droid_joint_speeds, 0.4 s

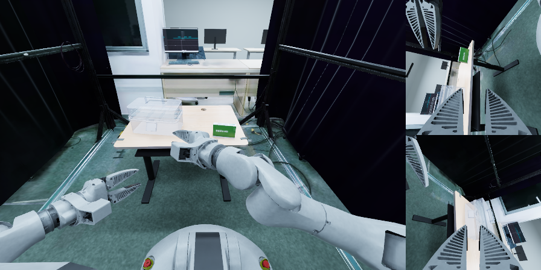R joints -46 -38 -61 -144 -45 -53 30, 374 121 233, 76 59 -28, 43 -13 90, 27. L joints 126 50 -28 -116 30 -26 -3, 298 272 102, 81 -50 -30, -37 -4 -93, 48. Base. Camera -125 23 574, 84 0 -55, 0 -100 1

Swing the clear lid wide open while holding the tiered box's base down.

[0.13, 0.02, -0.08, 0.00, -0.07, 0.03, 0.11, 0.78, 0.07, 0.02, -0.10, 0.02, 0.10, -0.12, 0.04, 0.61, 0.000, 0.000, 0.000]
